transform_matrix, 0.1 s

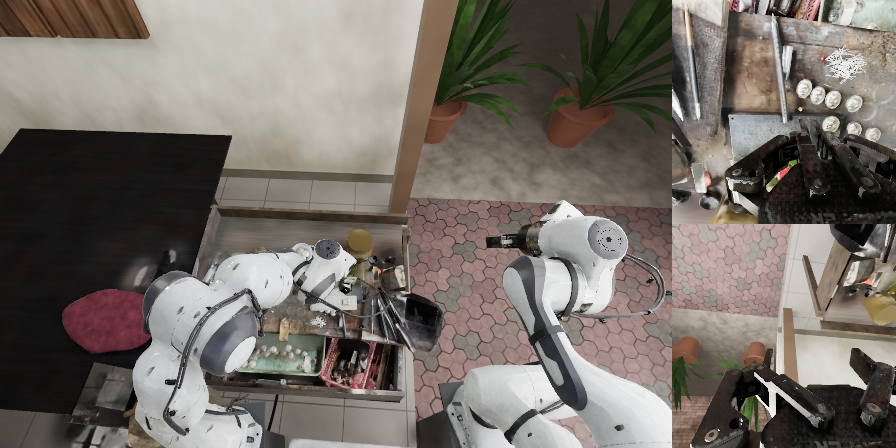R 349 -429 406, 49 1 -87, 0 100 1, 88. L 378 34 51, 0 0 -100, 5 100 0, 11. Camera -85 38 1240, 54 -3 -84, -9 -100 -2
right matrix: -0.869 0.004 0.494 0.349 0.011 1.000 0.010 -0.429 -0.494 0.014 -0.869 0.406; gripper: 0.088
left matrix: -0.999 0.052 -0.003 0.378 0.052 0.999 -0.003 0.034 0.003 -0.003 -1.000 0.051; gripper: 0.011

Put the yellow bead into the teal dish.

left matrix: -0.998 0.065 -0.002 0.374 0.065 0.998 -0.002 0.030 0.002 -0.002 -1.000 0.048
